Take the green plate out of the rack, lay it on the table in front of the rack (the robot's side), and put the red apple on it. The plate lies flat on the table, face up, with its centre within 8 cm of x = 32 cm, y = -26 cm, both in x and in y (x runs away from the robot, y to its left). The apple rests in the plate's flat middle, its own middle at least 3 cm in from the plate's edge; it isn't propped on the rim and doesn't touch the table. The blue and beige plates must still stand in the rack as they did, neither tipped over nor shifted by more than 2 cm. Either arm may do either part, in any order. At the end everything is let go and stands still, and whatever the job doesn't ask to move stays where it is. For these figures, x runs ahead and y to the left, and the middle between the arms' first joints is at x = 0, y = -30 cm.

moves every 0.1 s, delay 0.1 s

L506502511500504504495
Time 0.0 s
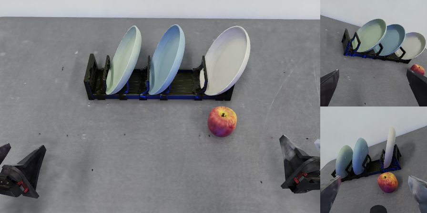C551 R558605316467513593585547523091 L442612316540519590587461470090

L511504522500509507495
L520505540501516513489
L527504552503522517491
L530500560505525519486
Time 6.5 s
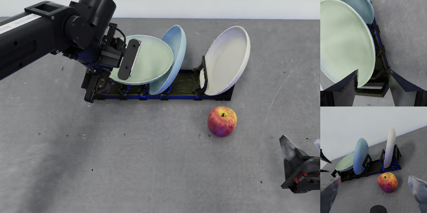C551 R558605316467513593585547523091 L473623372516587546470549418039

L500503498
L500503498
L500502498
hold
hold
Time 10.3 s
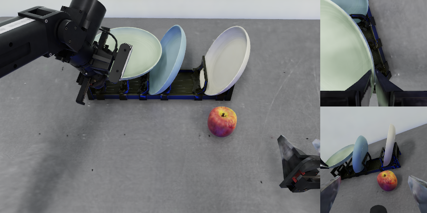C551 R557607317466517592586546523091 L468626371516588545469548418004

R488518526490489483500 L495501446
R486521529488488480500 L496502441
R485522530488487478500 L497503442
R486524531488487478500 L502507443
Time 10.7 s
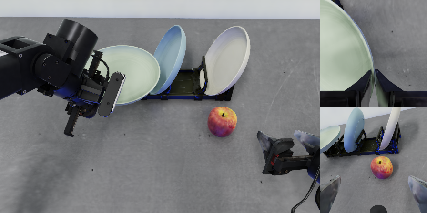C551 R553615327460540582590533528091 L467626349517588545468548418004

R487526531487487477500 L505510444
R488527531486487477500 L513517448500497500496
R488527530486487478500 L520521451500497500496
R490526527487489480500 L520521460501496500496
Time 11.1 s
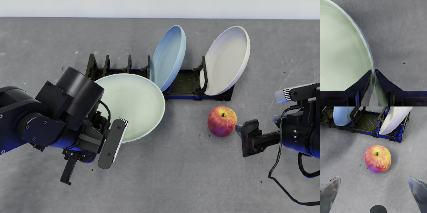C551 R547624339462565566591514539091 L471630327517588544467547419004

R490525524487489481500 L517517468501496500496
R494519516491492486500 L508509486502496500496
R497514509493495490500 L501503497502496500496
R499507503496497495500 L497500503502497501496
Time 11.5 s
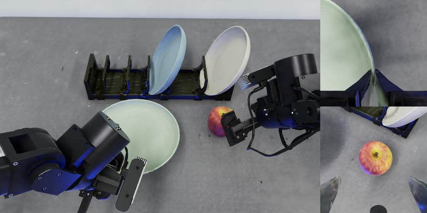C551 R544632348470580551587502549091 L478636316517588544468547418004

R500504501498499498500 L497500502
R500503500 L497501502
R500503500 L497501502
R500502500 L498501501
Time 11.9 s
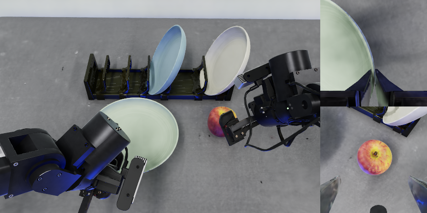C551 R544633348471582549587500550091 L477635316517588545468548418004

R500502500
hold
hold
hold
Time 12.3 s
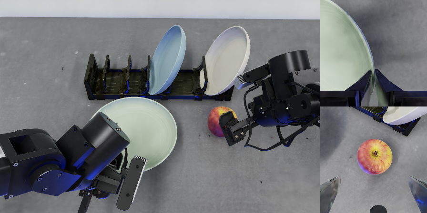C551 R544633348472583549587500550091 L477636317516588546469548418004

hold
R496512508 L502515497
R491524516 L504529495
R487533523 L504539495
R485534526 L505538498
R487528523 L504528500
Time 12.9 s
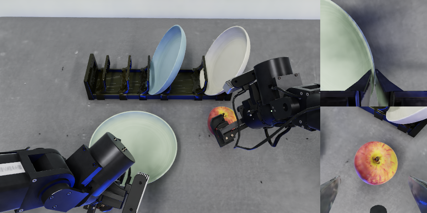C551 R540644354472584547586500551091 L477647314514588544468547418004

R490520519 L504518502
R495509511502501501461 L504508503
R498502505502501500461 L502505502
R500499502501501500475 L500501501501500499516
